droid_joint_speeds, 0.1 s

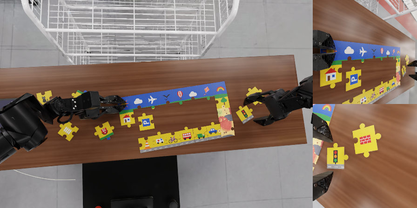R joints -103 -61 158 -68 165 40 -37, 352 -464 73, -9 24 -97, -88 -47 -3, 62. L joints 137 134 102 -93 33 14 -32, 411 4 58, 8 -78 -63, -99 -10 -1, 6. Camera 301 -30 929, 12 -10 -99, -7 -99 9

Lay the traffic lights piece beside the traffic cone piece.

[0.09, 0.04, -0.03, 0.01, -0.01, -0.01, 0.07, 0.35, 0.00, 0.00, 0.00, 0.00, 0.00, 0.00, 0.00, 0.95]
